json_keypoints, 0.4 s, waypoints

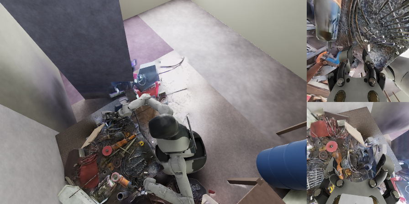R 562 -250 318, 80 10 -59, 12 -99 0, 121. L 313 308 92, 30 -21 -93, -33 -94 11, 25. Camera 208 313 1713, -7 -45 -89, -99 14 0
{"right": {"points": [465.0, -261.3, 388.4, 552.8, -179.8, 317.8, 570.2, -319.4, 318.4]}, "left": {"points": [277.0, 333.7, 203.2, 305.6, 287.1, 94.1, 320.2, 329.0, 89.2]}}

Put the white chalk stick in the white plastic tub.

{"left": {"points": [238.6, 263.2, 151.2, 267.8, 233.7, 36.5, 277.4, 276.9, 36.4]}}
